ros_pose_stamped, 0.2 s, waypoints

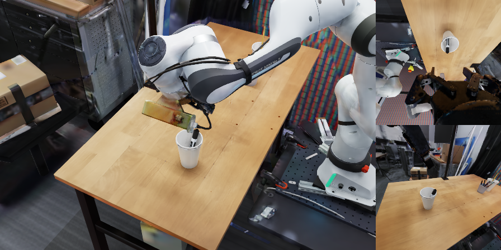R 414 314 269, 4 -52 -85, 100 10 -1, 83. Camera -50 1011 989, 42 -60 -69, -82 -57 0
pose: {position: {x: 0.4135, y: 0.3136, z: 0.2691}, orientation: {x: 0.646, y: 0.713, z: -0.187, w: 0.197}}
gripper: {position: 0.0832}

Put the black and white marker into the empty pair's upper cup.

finished: true
